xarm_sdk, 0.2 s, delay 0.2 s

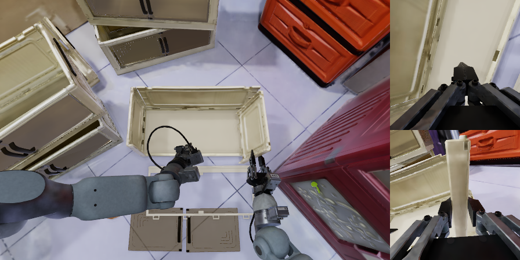R 492 -234 189, 96 11 -27, 4 -97 -26, 25. L 522 5 101, 66 -18 -73, -73 -37 -58, 0. Camera 323 -36 1016, 27 3 -96, 9 -100 0
right.set_servo_cartesian([492.3, -234.3, 189.0, -136.9, -68.0, -38.5])
right.set_gripper_position(206)
left.set_servo_cartesian([522.4, 5.2, 100.9, -141.6, -21.9, -79.8])
left.set_gripper_position(0)

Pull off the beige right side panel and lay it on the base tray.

right.set_servo_cartesian([483.0, -185.8, 158.6, -111.4, -45.8, -63.1])
right.set_gripper_position(1)
left.set_servo_cartesian([502.0, 45.0, 167.8, -153.6, -34.9, -51.7])
